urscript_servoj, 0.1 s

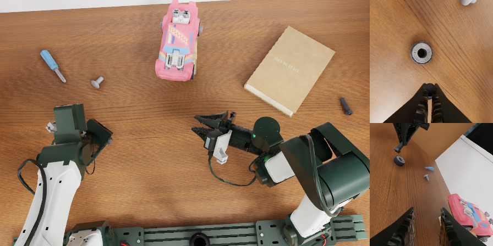R joints 21 106 17 81 -43 -51, 282 -9 125, 42 90 -10, 66 -22 71, 33. L joints 4 68 37 -32 3 -46, 270 256 94, 45 -2 -89, 67 -65 36, 11. Camera 16 28 886, 33 -1 -94, -5 -100 -1
servoj([0.3748, 1.8513, 0.2941, 1.4141, -0.7582, -0.8850]) # right
rq_move(164) # right
servoj([0.0620, 1.1924, 0.6458, -0.5670, 0.0500, -0.7978]) # left
rq_move(225) # left

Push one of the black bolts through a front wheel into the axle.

servoj([0.4959, 1.7653, 0.2193, 1.4152, -0.5684, -0.7383]) # right
rq_move(157) # right
servoj([0.0274, 1.3038, 0.7810, -0.6541, 0.2615, -0.8547]) # left
rq_move(242) # left
